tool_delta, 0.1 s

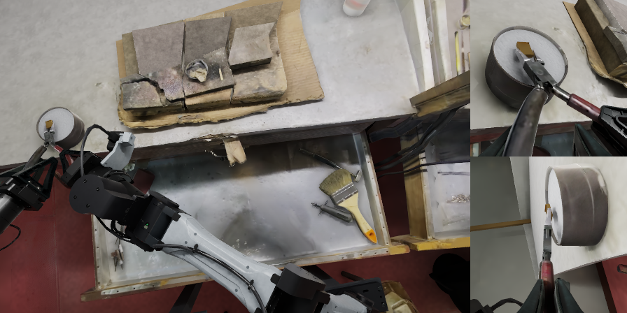R -330 515 93, -82 23 53, 13 97 -22, 9. L -383 524 78, 26 51 82, 90 -43 -2, 40. Camera 804, 0 98 18, 100 0 0

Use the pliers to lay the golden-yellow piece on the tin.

R502498501501498501491 L505468497493497505492
